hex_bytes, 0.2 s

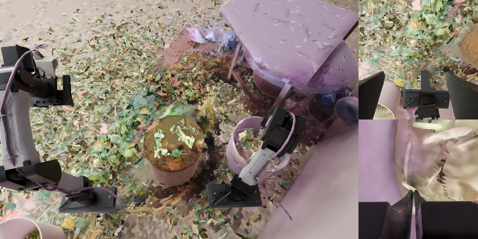R 484 973 480, 48 87 9, -72 45 -52, 2. L -422 617 422, -3 87 49, 100 1 6, 87. Camera 1218, 1 86 50, 100 -2 0

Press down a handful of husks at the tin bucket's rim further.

7FC8078128047FF801FA3800800800800800800000
